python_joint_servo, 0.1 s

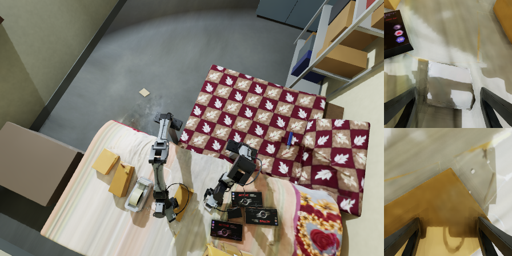R joints 21 153 116 -22 -22 -26, 543 -6 52, 32 51 -80, 81 -59 -6, 71. L joints -11 122 37 43 -2 0, 409 203 45, 72 -12 -68, -18 -98 -2, 80. Camera 326 39 1331, -27 -11 -96, -37 93 0
right.servo_j([0.368, 2.666, 2.021, -0.385, -0.376, -0.447])
right.gripper.move(0.071)
left.servo_j([-0.199, 2.138, 0.638, 0.745, -0.029, 0.005])
left.gripper.move(0.080)

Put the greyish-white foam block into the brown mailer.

right.servo_j([0.369, 2.676, 1.998, -0.384, -0.368, -0.451])
left.servo_j([-0.197, 2.173, 0.634, 0.749, -0.017, 0.019])
left.gripper.move(0.081)
